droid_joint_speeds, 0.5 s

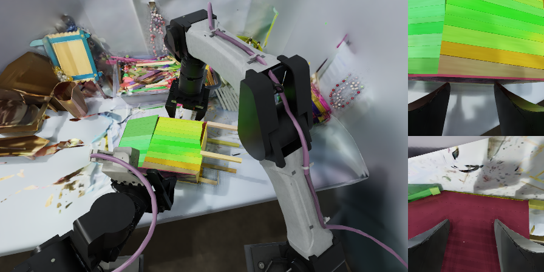R joints 27 142 129 -82 -13 39, 356 16 56, -19 16 -97, -23 -97 -11, 54. L joints -50 37 6 4 -23 -36, 198 71 71, 83 -37 -42, -21 -90 38, 54. Camera 60 -1 557, 45 -7 -89, -8 -100 3

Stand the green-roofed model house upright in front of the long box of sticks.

[0.00, 0.03, 0.02, -0.01, -0.03, -0.02, 0.38, -0.01, -0.01, 0.03, -0.01, -0.04, -0.01, 0.38]
